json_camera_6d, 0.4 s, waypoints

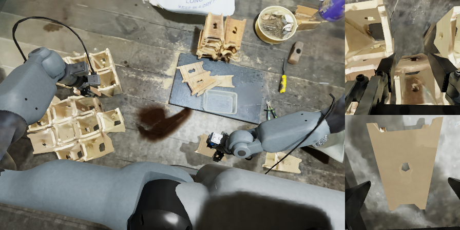R 221 164 943, -7 21 98, 37 -90 22, 101. L -356 -108 871, 14 17 97, 20 96 -20, 43. Camera 1069, 3 -21 -98
{"right": {"position": [0.221, 0.164, 0.943], "rotation": [-0.927, -0.374, 0.014, 0.368, -0.904, 0.219], "gripper": 0.101}, "left": {"position": [-0.356, -0.108, 0.871], "rotation": [0.970, -0.222, -0.100, 0.199, 0.960, -0.199], "gripper": 0.043}}

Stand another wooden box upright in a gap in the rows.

{"right": {"position": [0.216, 0.185, 1.034], "rotation": [-0.929, -0.369, 0.015, 0.363, -0.906, 0.218], "gripper": 0.101}, "left": {"position": [-0.356, -0.108, 0.871], "rotation": [0.970, -0.222, -0.100, 0.199, 0.960, -0.197], "gripper": 0.044}}
